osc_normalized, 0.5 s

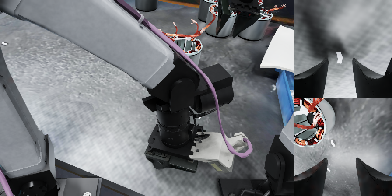R 399 -194 165, 35 17 -92, 4 -99 -16, 48. L 87 -12 15, -8 -18 -98, -92 40 0, 41. Camera -161 37 456, 70 -2 -71, 0 -100 2

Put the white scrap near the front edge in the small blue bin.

[0.000, 0.000, 0.000, 0.000, 0.000, 0.000, -0.14, -0.002, -0.011, 0.102, -0.009, 0.001, 0.009, 1.00]
